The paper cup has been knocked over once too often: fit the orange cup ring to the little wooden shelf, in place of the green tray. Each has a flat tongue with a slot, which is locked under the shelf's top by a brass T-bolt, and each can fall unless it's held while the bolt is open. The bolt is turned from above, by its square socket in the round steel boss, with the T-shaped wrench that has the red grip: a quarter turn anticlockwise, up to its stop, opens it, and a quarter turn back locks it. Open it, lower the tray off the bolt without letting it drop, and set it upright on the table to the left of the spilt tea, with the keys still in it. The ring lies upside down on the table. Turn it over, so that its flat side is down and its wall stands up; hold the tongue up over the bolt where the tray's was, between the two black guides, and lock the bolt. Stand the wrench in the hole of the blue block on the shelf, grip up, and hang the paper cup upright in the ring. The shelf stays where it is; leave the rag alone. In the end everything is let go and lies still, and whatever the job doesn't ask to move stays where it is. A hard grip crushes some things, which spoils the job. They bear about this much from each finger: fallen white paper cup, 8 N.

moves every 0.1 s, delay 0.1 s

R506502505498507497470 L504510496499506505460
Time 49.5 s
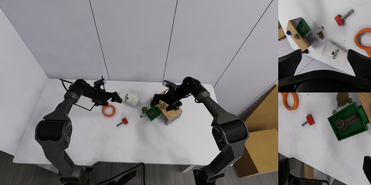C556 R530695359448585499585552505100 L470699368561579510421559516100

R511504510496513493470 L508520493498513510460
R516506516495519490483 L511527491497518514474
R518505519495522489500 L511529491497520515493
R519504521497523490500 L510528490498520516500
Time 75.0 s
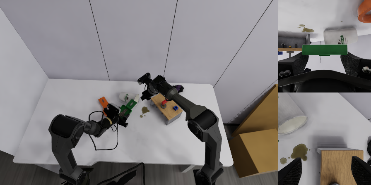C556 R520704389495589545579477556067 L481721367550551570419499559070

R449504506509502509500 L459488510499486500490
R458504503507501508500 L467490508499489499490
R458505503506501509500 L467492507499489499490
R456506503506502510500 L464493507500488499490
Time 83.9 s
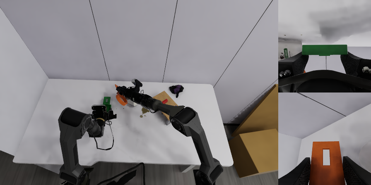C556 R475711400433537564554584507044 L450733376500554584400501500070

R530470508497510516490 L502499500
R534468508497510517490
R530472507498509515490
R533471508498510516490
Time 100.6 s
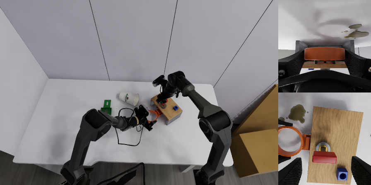C556 R540704378492598518576494565067 L524735365570555546445500583082

L501491502
L501491502
L501493501
L501496501
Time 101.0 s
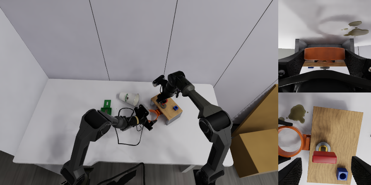C556 R540704378492598518576494565067 L525733366570554547444500583082

hold
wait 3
R500502500499501500500 L500498500
R500505499498501499500 L500497500
R500509499497502499500 L500495500
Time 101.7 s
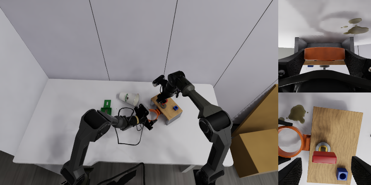C556 R540704378492598519576494565067 L525733366570553547444500583082

R500513498496503499500 L501494500
R501518498494504498500 L502494501
R501520498493505498500 L504494501
R501521497493506498500 L505494502
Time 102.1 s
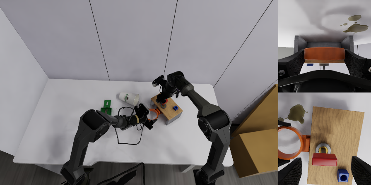C556 R540706379493598517577494564067 L525731366570554547444500583082

R501520497493506498500 L505493503
R501515497494504498500 L504494503
R501514497494504498500 L503493502
R501514497495504498500 L501494501
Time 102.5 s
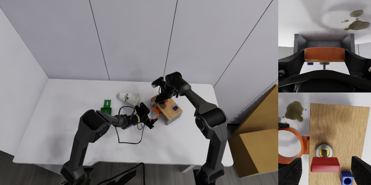C556 R540710378495599512579496561067 L526730367570554547444500583082

R501513497496503499500 L501494501
R501513497496503499500 L500492501
R501513497495503499500 L500490500
R501512497495503498500 L499488500
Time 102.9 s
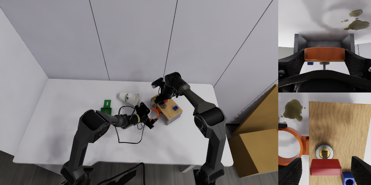C556 R540712378496599510580497560067 L526730366569555547444500583082

R501509497496503499500 L499486499
R500506497497502499500 L499489500
R501505497 L499494500
R500505498 L499497500
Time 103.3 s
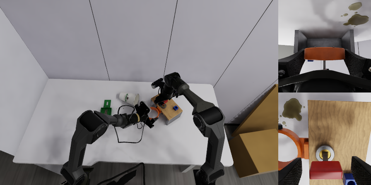C556 R540714378497600508581498559067 L525727366569554547444500583082

R500506497 L499498500
R500505498 L499498500
R500503498 L499498500
R500502499
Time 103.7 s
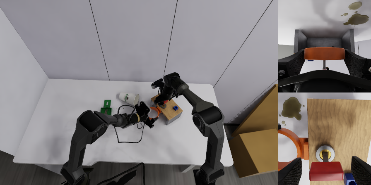C556 R541715378497600507582498558067 L525727366570554547444500583082

hold
hold
hold
hold
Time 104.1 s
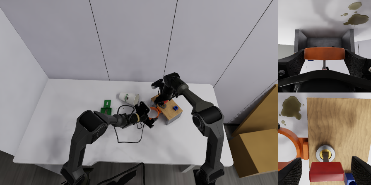C556 R541715378498600506582498558067 L525727366570554547444500583082

hold
R500500499
R500500498
R500500498500500499495
R501501499500500499495
R501500499500500499490
R501500499500500500490
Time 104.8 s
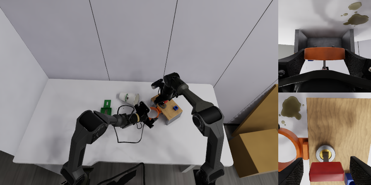C556 R541715378498600506582498557061 L525727366570554547444500583082

R501500499500500500490
R501501499500500500490
R501500499500500500490
R500499500500500500490
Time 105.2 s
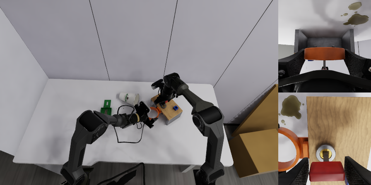C556 R541715377498600506582499557046 L525727366570554547444500583082

R500499501501500500490
R500499501501500500490
R500499501500500500490
R500499500500500500495
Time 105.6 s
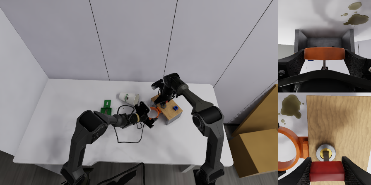C556 R541716377498600506582499557040 L525727366570554547444500583082

R500499500500500500495
R500499501500507500495
R500499501500514501505
R500499501500522501500
